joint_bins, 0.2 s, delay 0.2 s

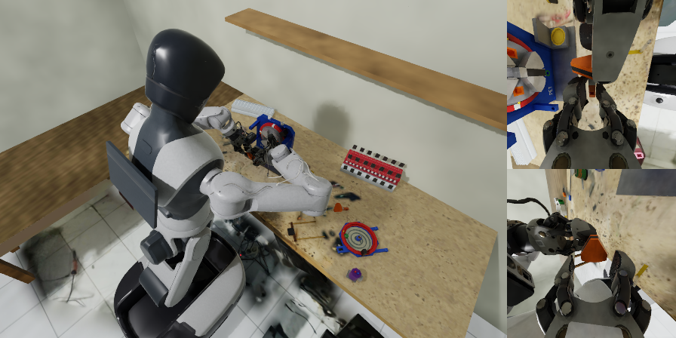R joints 1 -45 -20 -101 52 4 27, 382 10 195, 5 82 -57, 18 -57 -80, 68. L joints 48 -50 -41 -107 48 -38 -53, 395 55 170, 19 -57 -80, -98 -7 -19, 12. Camera -269 -590 1164, 47 43 -77, 67 -74 0

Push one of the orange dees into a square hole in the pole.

127 128 128 128 128 127 127 55 128 128 128 128 128 128 128 0
